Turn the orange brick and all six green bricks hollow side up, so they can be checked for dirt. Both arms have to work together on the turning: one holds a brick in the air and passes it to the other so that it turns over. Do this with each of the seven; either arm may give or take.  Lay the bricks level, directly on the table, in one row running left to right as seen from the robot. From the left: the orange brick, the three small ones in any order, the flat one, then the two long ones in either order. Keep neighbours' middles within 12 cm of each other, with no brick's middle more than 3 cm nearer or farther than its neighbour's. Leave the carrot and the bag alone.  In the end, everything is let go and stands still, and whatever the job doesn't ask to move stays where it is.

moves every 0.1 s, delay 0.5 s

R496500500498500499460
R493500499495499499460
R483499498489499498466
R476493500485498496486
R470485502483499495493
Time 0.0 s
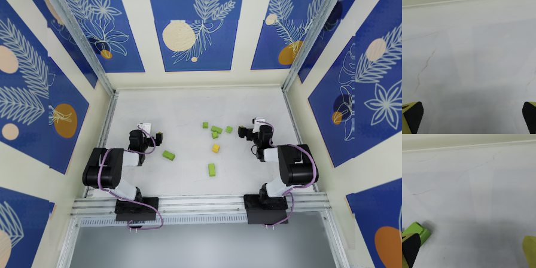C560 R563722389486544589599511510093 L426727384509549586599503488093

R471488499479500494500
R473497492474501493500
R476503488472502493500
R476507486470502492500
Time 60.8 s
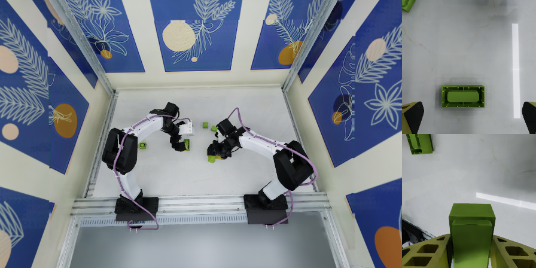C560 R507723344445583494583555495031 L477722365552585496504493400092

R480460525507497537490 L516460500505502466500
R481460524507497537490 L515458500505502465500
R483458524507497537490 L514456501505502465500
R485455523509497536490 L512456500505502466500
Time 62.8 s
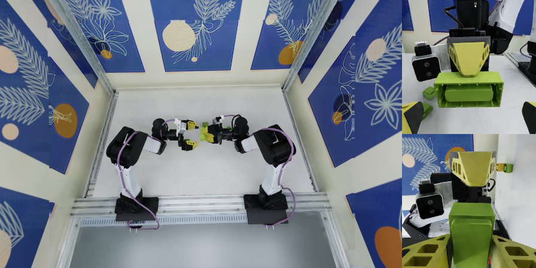C560 R495701364400502499502600495031 L494702363600502498498494400092

L509490504504500498500
L506492504504500498500
L504493504503500498500
L503494503503500498500
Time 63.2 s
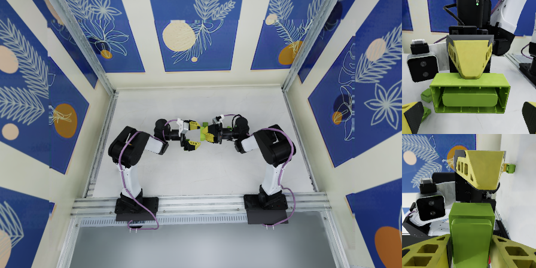C560 R495700363400501499501600497031 L497703363600502498498494400092

L503494503503500498500
L503494503503500498500
L503493502503500498500
L502494501
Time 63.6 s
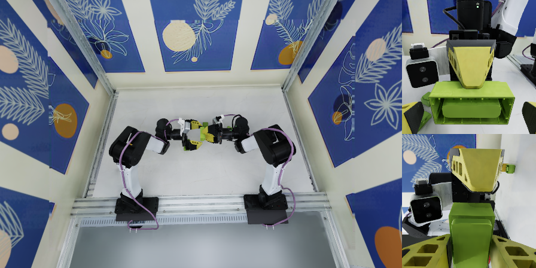C560 R495700363400501499501600498031 L499702363600501499499495400092

L501496500
L501498500
hold
hold
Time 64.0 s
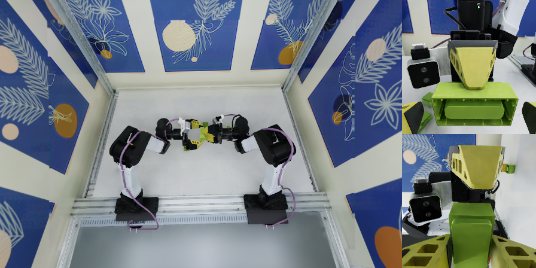C560 R495700363400501499501600498031 L499702364600501499499496400092

hold
hold
L500500500500500500460
L500500500500500500460
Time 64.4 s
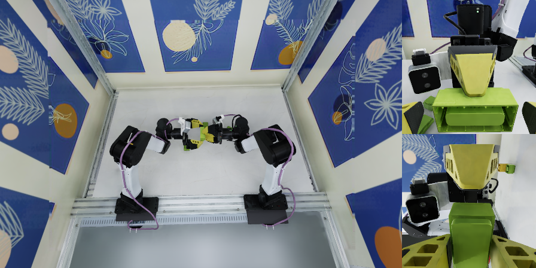C560 R495700363400501499501600498031 L499700364600500499499498400092

L500500500500500500460
L499500501500499500460
L500500501500499500460
L500500501500499500460
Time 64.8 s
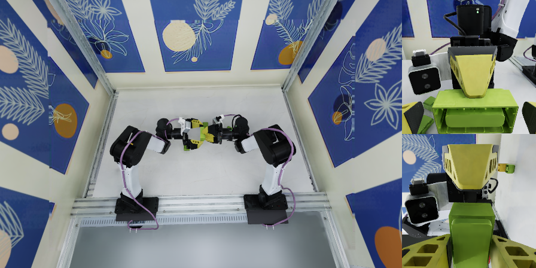C560 R495700363400501499501600498031 L500700364600500499499498400083

L499500501
hold
hold
hold
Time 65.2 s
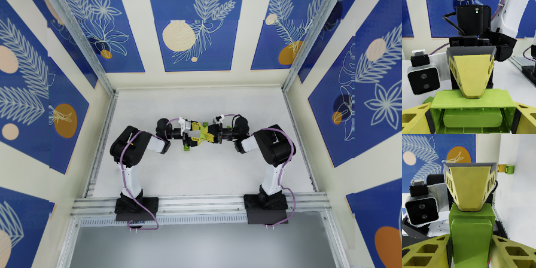C560 R496700364400501499501600498031 L500700364600500498498498400063

R500499500500500500524
R500499500500500500524
R500499500500500500521
L500500498
L500500497
L500501497
R502499500 L498501497
R504499500 L496501497
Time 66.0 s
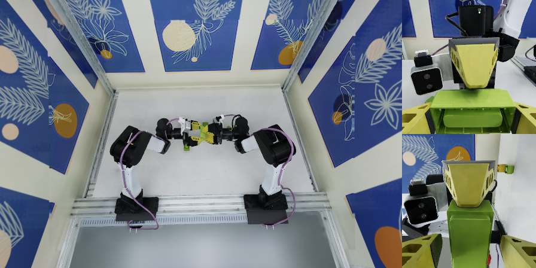C560 R496701364400501499501600497053 L500700364600499500500498400063

R510501502502498498500 L488503497499502503490
R517503503503497496500 L481505497499502506490
R519507506506493491500 L476510497499502513490
R516509507509489487500 L474511495499502519490
R511511508511486484500 L477514492499504524490
R510517505510484482500 L479518492498505526490
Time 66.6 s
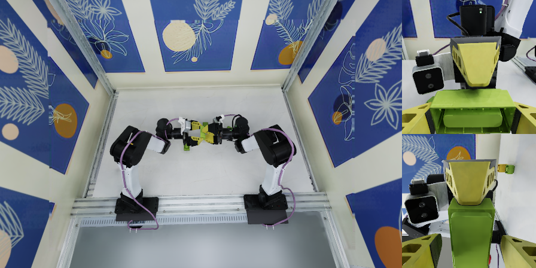C560 R496700364400501499501600497053 L500700365600499500500498400063

R511525500508483479500 L478524492496504529490
R513528500508481477500 L475528490495502531490
R515533501508481475500 L473526488495502532490
R517539500507481473500 L472522486496502532490
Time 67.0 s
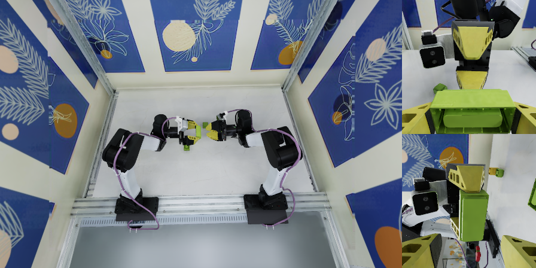C560 R501700368401510498510599506053 L494702366599511503503500400063

R519539497507481472500 L471519485496502531490
R520535495506482473500 L471517485496502530490
R519533492504483474500 L473515486496503529490
R517531496503484475500 L474514487495503529490
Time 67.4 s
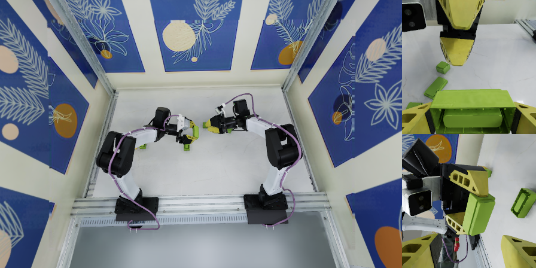C560 R502700373404525490522595523053 L490707369594534502502501400063

R515530500504485476500 L475515487495502529490
R514530501504486477500 L476519485494502529490
R512529500504486477500 L476523483492502529490
R512528501504486477500 L475524484492502530490
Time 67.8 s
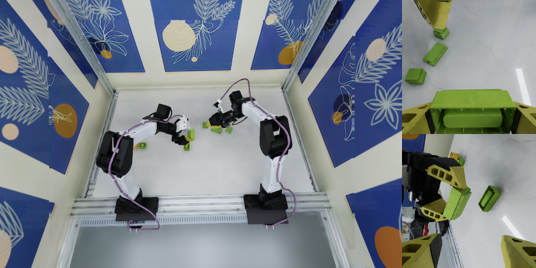C560 R505706378415550483540582542053 L483714369579561503503501400063

R512528503504486476500 L474521486492502530490
R513529504504486476500 L474519487493502530490
R514530504504486476500 L473518487493502530490
R514530503504487476500 L472518486493501530490
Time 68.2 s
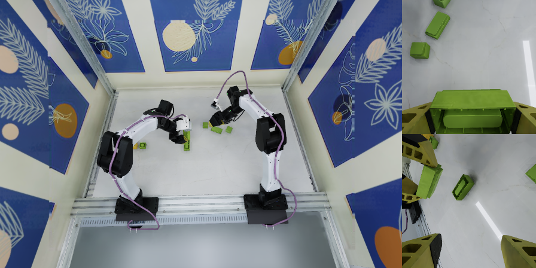C560 R509711382431569481550565557053 L478716370561579506504505400063

R515529504505487476500 L472517485492501529490
R515529505505487476500 L471515485492500528490
R514528506505487476500 L475511485492499523490
R514527506504489477500 L479507484493499518490
